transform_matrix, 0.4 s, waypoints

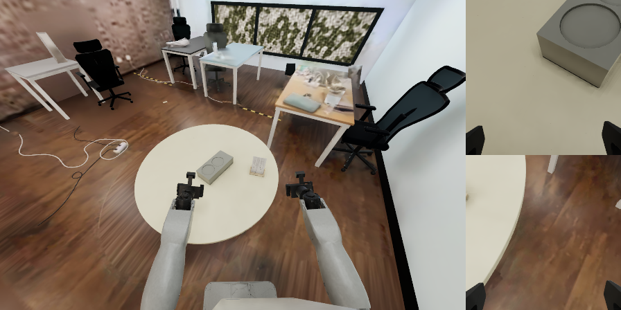R 590 -302 143, 78 -9 -62, 2 -99 16, 89. L 588 283 136, 76 8 -64, -2 -99 -14, 89. Base. Camera 159 63 885, 66 -1 -75, -1 -100 1
right matrix: 0.631 0.017 0.776 0.590 0.138 -0.986 -0.090 -0.302 0.764 0.164 -0.624 0.143; gripper: 0.089
left matrix: 0.644 -0.020 0.764 0.588 -0.120 -0.990 0.076 0.283 0.755 -0.140 -0.640 0.136; gripper: 0.089
base: 0.000 0.000 0.000

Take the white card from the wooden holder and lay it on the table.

base: 0.020 0.000 0.011
